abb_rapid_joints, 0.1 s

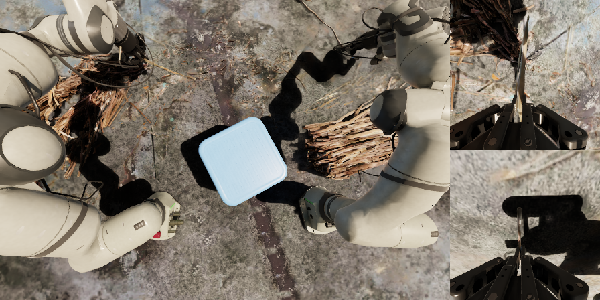R joints -4 59 -23 -72 59 130 80, 776 -573 34, 33 31 -89, -72 69 -3, 5. L joints 27 32 -26 -100 10 131 -64, 673 417 139, 7 -9 -99, 87 -48 10, 13. Camera 196 76 861, 8 -1 -100, -3 -100 1
T_ROB_R: MoveAbsJ [-3.6,59.1,-22.9,-72.4,59.4,130.0,79.9], vmax, fine, tool0;
T_ROB_R: g_MoveTo 5.1;
T_ROB_L: MoveAbsJ [27.0,31.6,-25.9,-100.2,10.3,131.3,-63.8], vmax, fine, tool0;
T_ROB_L: g_MoveTo 12.8;

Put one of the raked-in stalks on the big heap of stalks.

T_ROB_R: MoveAbsJ [-1.9,56.4,-22.4,-76.8,58.6,130.5,76.9], vmax, fine, tool0;
T_ROB_R: g_MoveTo 0.0;
T_ROB_L: MoveAbsJ [33.9,27.3,-27.1,-103.6,7.5,129.4,-50.6], vmax, fine, tool0;
T_ROB_L: g_MoveTo 0.0;
